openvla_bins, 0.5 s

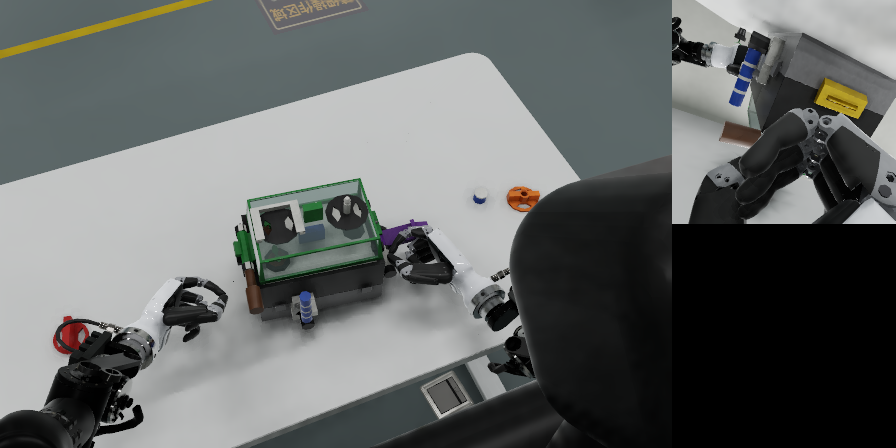R 79 44 1036, -95 -28 -12, 17 -80 57, 0, tips -66 121 182, -75 150 201, -73 119 151, -92 124 140, -112 129 130. L -162 104 988, 89 -36 28, -43 -45 78, 0, tips 49 124 183, 52 161 193, 53 126 143, 74 131 135, 94 134 126. Camera 968, 0 -56 -83

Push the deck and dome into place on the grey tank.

128 128 128 128 128 128 0 128 128 128 128 128 128 128 128 128 128 128 128 128 128 128 137 124 132 134 127 133 0 128 128 128 128 128 128 128 128 128 128 128 128 128 128 128
